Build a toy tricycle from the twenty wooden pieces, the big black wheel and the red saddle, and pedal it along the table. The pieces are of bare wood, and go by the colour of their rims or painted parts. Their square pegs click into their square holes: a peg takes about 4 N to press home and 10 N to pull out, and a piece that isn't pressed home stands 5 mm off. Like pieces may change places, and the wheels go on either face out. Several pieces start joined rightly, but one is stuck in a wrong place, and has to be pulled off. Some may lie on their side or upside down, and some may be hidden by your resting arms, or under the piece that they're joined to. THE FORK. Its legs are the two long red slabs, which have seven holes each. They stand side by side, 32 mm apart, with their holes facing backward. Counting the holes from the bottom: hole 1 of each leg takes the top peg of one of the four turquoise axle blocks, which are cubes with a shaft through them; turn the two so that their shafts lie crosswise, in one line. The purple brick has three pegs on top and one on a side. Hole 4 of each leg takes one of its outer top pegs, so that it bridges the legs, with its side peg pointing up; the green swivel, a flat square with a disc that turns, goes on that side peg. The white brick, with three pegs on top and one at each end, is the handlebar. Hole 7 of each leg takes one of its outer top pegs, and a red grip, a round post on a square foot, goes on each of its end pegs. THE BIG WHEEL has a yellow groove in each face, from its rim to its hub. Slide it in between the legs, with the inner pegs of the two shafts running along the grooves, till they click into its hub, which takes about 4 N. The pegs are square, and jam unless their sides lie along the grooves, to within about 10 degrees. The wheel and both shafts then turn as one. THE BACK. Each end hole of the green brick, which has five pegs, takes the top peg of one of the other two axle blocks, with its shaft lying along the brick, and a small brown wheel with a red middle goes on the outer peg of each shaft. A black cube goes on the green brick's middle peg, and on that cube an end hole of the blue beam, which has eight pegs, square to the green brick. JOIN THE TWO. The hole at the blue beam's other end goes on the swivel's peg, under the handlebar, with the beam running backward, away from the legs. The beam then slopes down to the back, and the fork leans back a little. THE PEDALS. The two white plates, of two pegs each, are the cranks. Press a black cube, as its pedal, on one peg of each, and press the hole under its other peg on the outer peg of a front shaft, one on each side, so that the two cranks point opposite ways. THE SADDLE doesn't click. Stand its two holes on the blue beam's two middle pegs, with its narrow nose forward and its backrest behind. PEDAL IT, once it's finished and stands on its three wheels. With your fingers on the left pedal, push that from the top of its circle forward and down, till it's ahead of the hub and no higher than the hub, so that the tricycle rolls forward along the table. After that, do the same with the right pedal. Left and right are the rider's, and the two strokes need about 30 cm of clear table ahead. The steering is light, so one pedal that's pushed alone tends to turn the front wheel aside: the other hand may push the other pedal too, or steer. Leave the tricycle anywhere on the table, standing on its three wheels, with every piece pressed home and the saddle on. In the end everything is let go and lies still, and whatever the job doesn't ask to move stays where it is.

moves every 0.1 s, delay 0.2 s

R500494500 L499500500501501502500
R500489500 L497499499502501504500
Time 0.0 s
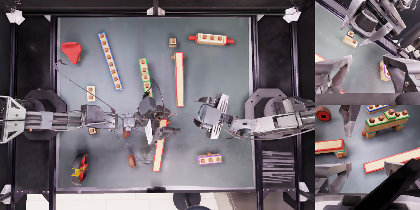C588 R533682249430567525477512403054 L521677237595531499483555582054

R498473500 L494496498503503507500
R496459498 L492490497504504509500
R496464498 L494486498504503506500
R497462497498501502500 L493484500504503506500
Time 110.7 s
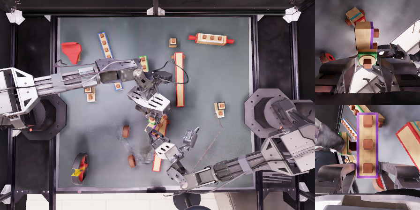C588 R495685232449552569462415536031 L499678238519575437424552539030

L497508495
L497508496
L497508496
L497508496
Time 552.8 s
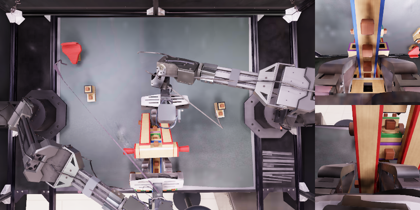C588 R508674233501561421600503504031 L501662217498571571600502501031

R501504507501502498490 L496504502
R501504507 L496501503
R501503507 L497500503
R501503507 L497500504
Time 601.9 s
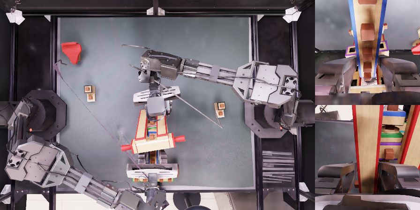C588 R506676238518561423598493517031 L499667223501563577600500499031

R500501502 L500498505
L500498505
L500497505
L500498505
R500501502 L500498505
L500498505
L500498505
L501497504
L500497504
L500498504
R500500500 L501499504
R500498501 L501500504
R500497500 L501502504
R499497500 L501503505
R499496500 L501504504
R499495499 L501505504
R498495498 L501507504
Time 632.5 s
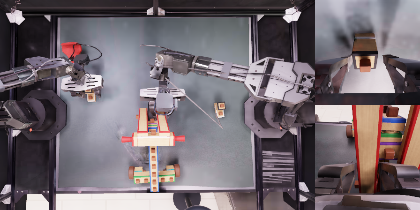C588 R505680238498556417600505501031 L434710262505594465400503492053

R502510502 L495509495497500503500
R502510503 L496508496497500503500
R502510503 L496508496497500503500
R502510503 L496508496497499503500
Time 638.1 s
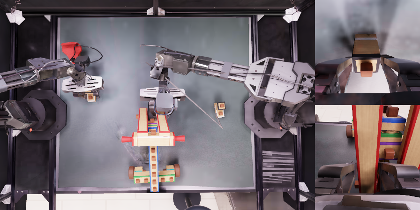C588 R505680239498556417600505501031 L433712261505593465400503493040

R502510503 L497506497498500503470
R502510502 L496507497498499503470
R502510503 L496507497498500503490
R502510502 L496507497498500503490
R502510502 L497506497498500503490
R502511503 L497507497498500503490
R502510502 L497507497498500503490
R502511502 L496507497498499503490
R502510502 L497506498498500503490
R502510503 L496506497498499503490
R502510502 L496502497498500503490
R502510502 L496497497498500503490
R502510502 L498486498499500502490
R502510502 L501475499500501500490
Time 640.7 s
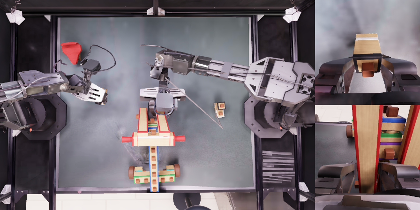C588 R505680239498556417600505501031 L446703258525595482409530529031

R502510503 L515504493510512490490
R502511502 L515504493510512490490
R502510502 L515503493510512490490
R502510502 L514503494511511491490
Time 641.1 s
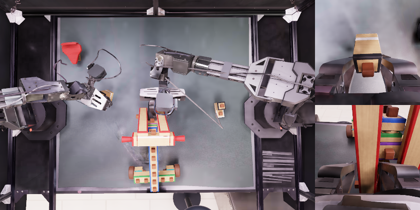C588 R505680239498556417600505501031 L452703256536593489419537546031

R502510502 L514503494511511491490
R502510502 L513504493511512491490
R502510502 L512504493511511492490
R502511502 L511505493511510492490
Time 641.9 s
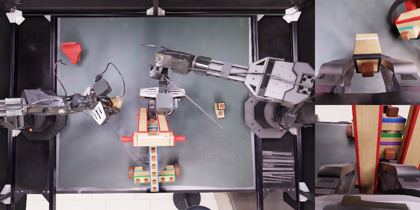C588 R505680239498556417600505501031 L462702252558582500447538576031

R502510502 L506506495513510493490
R502510503 L505506494513510493490
R502510502 L504506494514511494490
R502510502 L504505493515510494490
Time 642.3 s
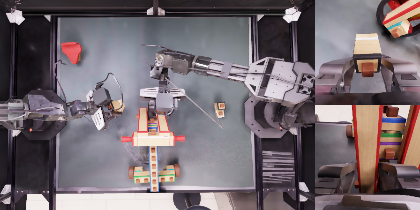C588 R505680239498556417600505501031 L465701249568574506461529587031

R502510502 L502505494515509494490
R502510503 L501505494515509494490
R502510502 L499505496515508494490
R502511502 L498505495516508494490
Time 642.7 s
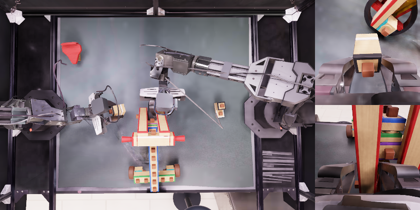C588 R505680239498556417600505501031 L467700247575566508473518595031

R502510502 L498503496516508494490
R502510502 L497503495516509494490
R502510502 L496502496517508494490
R502510503 L495501496518508494490
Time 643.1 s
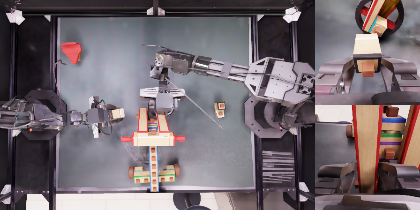C588 R505680239498556417600505501031 L467699245583555512485501599031

R502510502 L494501495518508494490
R502510502 L494500496518508494490
R502510502 L494501497516507495490
R502510503 L494501498514506496490
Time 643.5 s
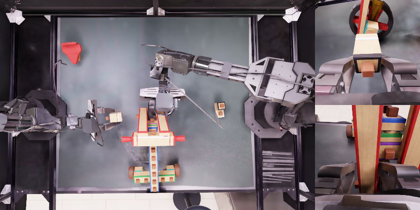C588 R505680239498556417600505501031 L467697243589544513495482598031

R502510502 L501504500510503499490
R502510502 L508505501506501500490
R502510502 L507507501503500501490
R502510502 L509505501
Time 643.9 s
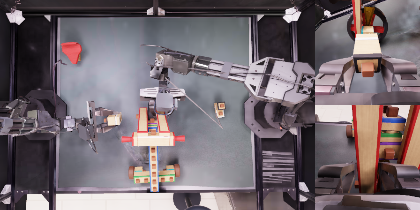C588 R505680239498556417600505501031 L466696241592537513500468595031

R502510503 L510504503
R502510502 L511505504
R502510502 L510505504
R502510502 L509506503
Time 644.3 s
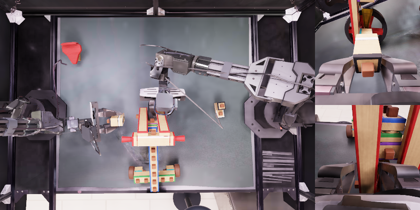C588 R505680239498556417600505501031 L469696241592537512500467595031

R502510502 L509506503
R502510502 L509506503
R502510502 L506505504
R502510502 L503505504
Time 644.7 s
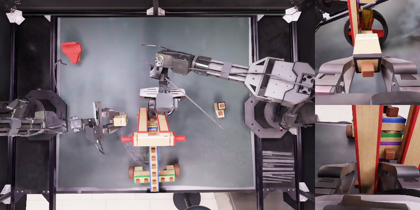C588 R505680239498556417600505501031 L472696241592537512500467594031

R502510502 L501506503
R502510502 L501505503
R502510502 L502505503
R502510502 L501505503
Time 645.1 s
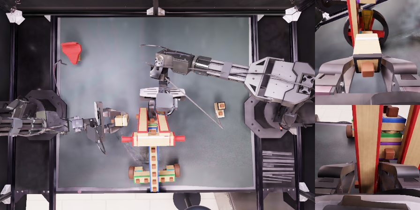C588 R505680239498556417600505501031 L473696241592537512500467594031

R502510503 L502504503
R502511502 L502504503
R502510502 L502504503
R502510502 L501504503
R502510502 L501504503
R502511502 L501504502
R502510502 L501504503
R502510502 L501503503
R502510502 L501503503
R502510502 L501502503
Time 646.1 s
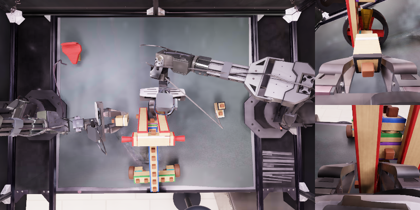C588 R505680239498556417600505501031 L473697241592537513501467594031

R502510502 L501503502
R502510502 L501502502
R502511502 L501503502
R502510502 L501503502
R502511502 L501503502
R502510503 L501502502
R502511502 L501502502
R502510502 L500502502
R502510502 L500502502
R502510502 L502502502
R502510502 L503502502
R502510502 L506501501
R502510502 L507502501
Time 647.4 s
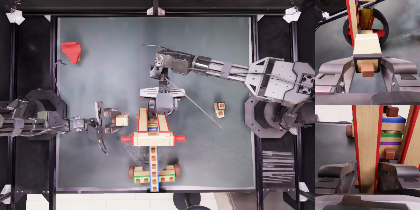C588 R505680239498556417600505501031 L473697241592537513500467594031

R502510502 L507502501
R502510502 L507502501
R502510502 L508502500501501500490
R502510502 L507502500
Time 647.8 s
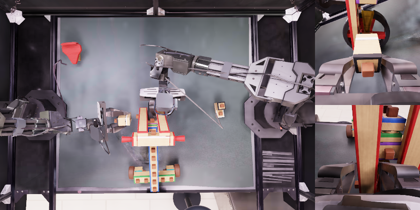C588 R505680239498556417600505501031 L476696241592537513500467594031

R502511502 L506502502
R502510502 L505501501
R502510502 L503502501
R502510502 L502502501
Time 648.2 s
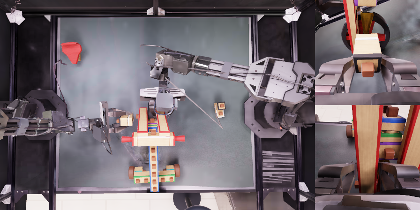C588 R505680239498556417600505501031 L478696241592537512501466594031

R502510502 L501503501
R502510502 L500502501
R502510502 L500502501
R502510502 L500502502
R502510502 L500502501
R502510503 L500502502
R502510502 L500502501
R502511502 L500502501
R502510502 L500502502
R502511502 L500502501
R502510502 L500502501
R502510503 L500502501
R502510502 L500502502
R502510503 L500502501
R502510503 L500502501
R502510503 L500502501
R502510502 L500502501
R502510502 L500502501
R502510502
R502510502
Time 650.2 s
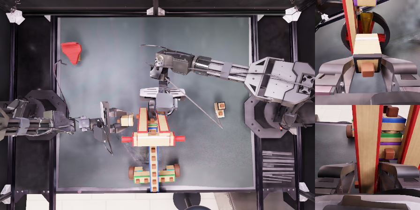C588 R505680239498556417600505501031 L478697241592537512501466594031

R502511502
R502510502
R502510502
R502510502
R502510503
R502510502 L500500501
R502510502 L500500501500500499490
R502510502
R502510502
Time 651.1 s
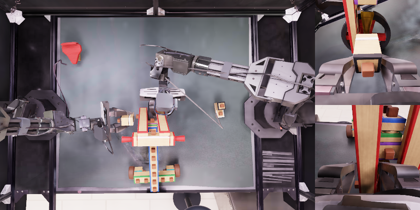C588 R505680239498556417600505501031 L478697241592537513501466594031

R502510502
R502510502
R502510502
R502510502
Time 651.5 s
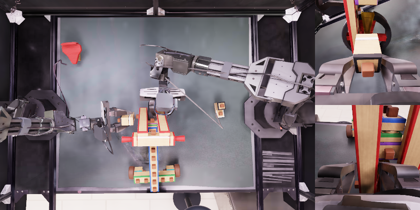C588 R505680239498556417600505501031 L479697242592536513501465594031

R502510502
R502510502
R502510502
R502510502 L502500500
R502510502 L504500500
R502510502 L505500500
R502510502 L507500500
R502510502 L506500499
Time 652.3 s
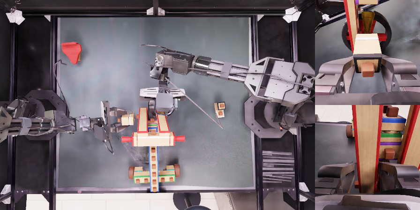C588 R505680239498556417600505501031 L479697242592536513500466594031

R502510503 L506498499
R502510502 L506499498
R502510502 L506500499
R502510502 L506500499
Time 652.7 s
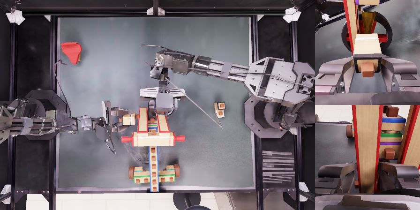C588 R505680239498556417600505501031 L480697242592536513500466594031

R502510503 L506498499
R502510503 L505498499
R501510502 L505497499
R501510503 L504499499
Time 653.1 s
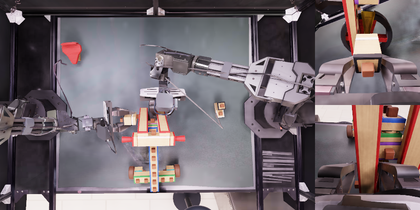C588 R506680239499556417600505501031 L481698242592537513500466594031

R501510503 L504498500
R501510502 L504498500
R501510502 L505498499
R501510502 L504498499
R501510503 L504498500
R500511502 L502499499
R501510503 L500500498
R500511503 L497500498
R500511502 L494502497
R500511502 L493503496
R501510502 L491504495
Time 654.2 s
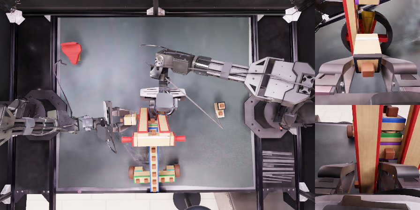C588 R506680239499556417600505501031 L481697242592536513500466594031

R502510503 L496502495
R502510503 L501499497
R502510502 L504498497
R502510502 L506496498
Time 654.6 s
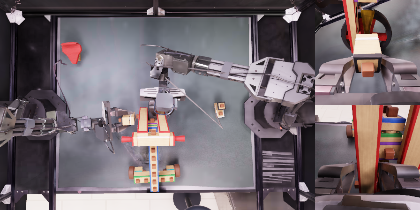C588 R505680239498556417600505501031 L479698242592536513500466594031

R502510502 L508492498
R502510502 L510490499
R502510502 L507491499
R501510502 L506491499
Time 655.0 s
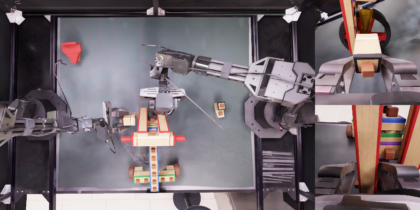C588 R505680239498556417600505501031 L480699241592537513500466594031

R501510502 L505490500
R501510502 L505489500
R501510502 L505490500
R502510502 L505490500501501497490
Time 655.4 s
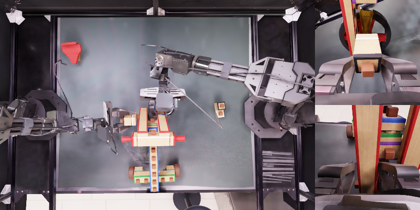C588 R506680239498556417600505501031 L481698241592538513501466594031

R501510503 L505489499501501497490
R501510502 L505488500501500497490
R501510502 L505488500500500497490
R501510503 L504489500
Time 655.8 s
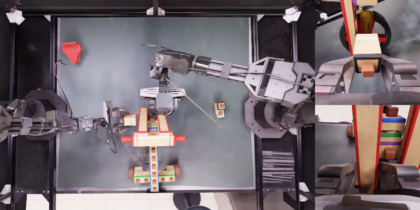C588 R506680239498556417600505501031 L481697241592538512501466594031

R501510502 L505489499
R501510503 L505489500
R501510502 L505489499
R501510502 L504489499
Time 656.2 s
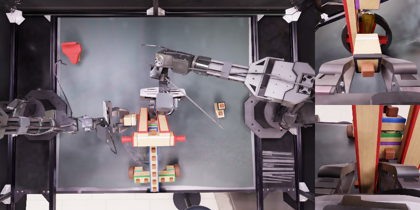C588 R506680239499556417600505501031 L481696242592538513501467594031

R501510503 L504490500
R501510502 L504491500
R501510502 L504492500
R501510502 L504492500
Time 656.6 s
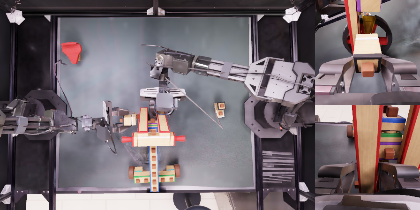C588 R506680239499556417600505501031 L481695242592538512501467594031

R501510502 L504493500
R501510502 L504492500
R501510502 L504492499
R501510502 L504492499
R501510502 L504492499
R501510502 L504492500
R501510502 L504493500
R501510502 L504493499
R501510502 L502497499499500498490
R501510502 L499500498497500498490
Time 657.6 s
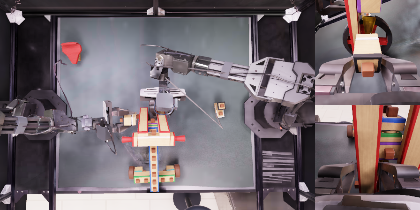C588 R506680239499556417600505501031 L481695242592538512501466594031

R501510502 L497504498495500498490
R501510502 L495508498494500499490
R500510503 L493512498495500500490
R501510502 L491514498495501501490
R501510502 L494509499497500501490
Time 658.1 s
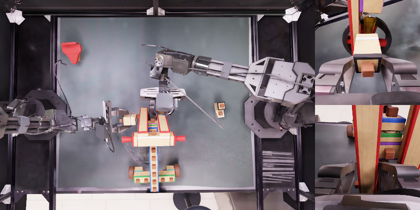C588 R506680239499556417600505501031 L481695241593536511500472596030

R501510502 L498505500
R501510502 L501502500
R501510502 L504500500
R502511502 L506498501
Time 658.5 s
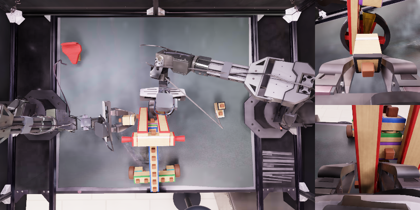C588 R505680239498556417600505501031 L480697241593536509500476597030

R502510502 L507497501
R502510502 L505495500
R502510502 L504494499
R501509502 L504493500
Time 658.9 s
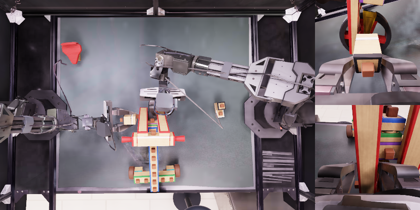C588 R506680239498556417600505501031 L481698241592538509500476597030

R501510502 L504493500
R501510502 L503492500
R501509502 L503491500
R501510502 L504491500
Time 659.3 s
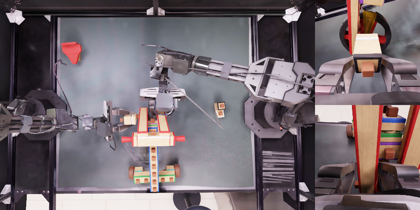C588 R506680239498556417600505501031 L481698241592538509500476597030

R501510502 L503492500
R501510503 L503492500
R501510503 L504491500
R501510503 L503492501
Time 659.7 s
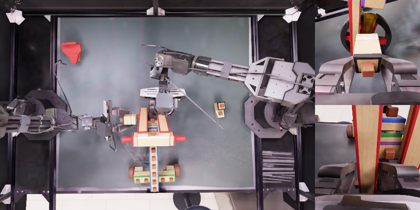C588 R506680239498556417600505501031 L481697241592538509500476597030

R501510503 L504492501
R501510502 L503492500
R501510502 L503492500
R501510502 L504492499
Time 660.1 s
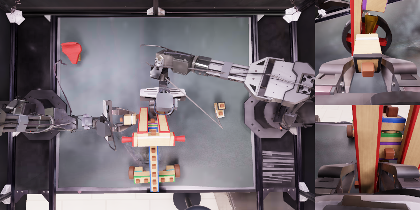C588 R506680239499556417600505501031 L481696242592538509500476597030

R501510502 L504494500
R501510502 L503494500
R501510502 L503494500
R501510502 L503495500
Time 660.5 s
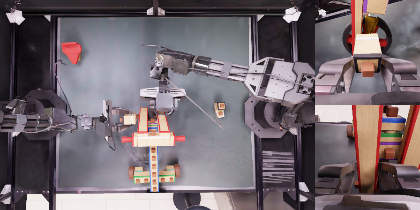C588 R506680239499556417600505501031 L481695242592538509500476597030

R501510502 L503495499
R501510503 L503495499
R501510502 L503495499
R501510502 L503495500
R501510502 L503494500
R501510502 L503495500
R501510502 L503495499
R501510502 L503495499
R501510502 L503494499
R501510502 L503495499
R501510502 L503495500
R501510502 L503495499
R501510502 L503495499
R501510502 L503495499
R501510502 L503495499
R501510502 L503495499
R501510502 L501499499504501499490
R501510502 L499503498508501499490
R501510502 L497506498511501499490
R500510502 L494510498511501499490
R500510502 L492513498511501500490
R500510502 L491515498512500502490
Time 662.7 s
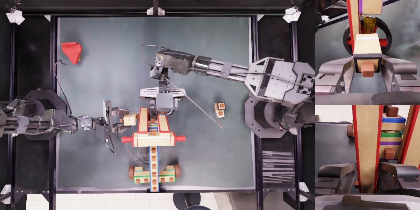C588 R506680239499556417600504502031 L481695241593536511500469595030

R501510502 L494510496508501502490
R501510502 L497506497504501502490
R501510502 L500503499
R501510502 L502502499
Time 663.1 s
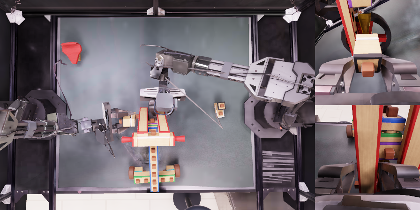C588 R506680239498556417600505501031 L480697241593533516500457590030

R502510502 L504500499
R502510502 L505499500
R502510502 L504497500
R501510502 L503496500
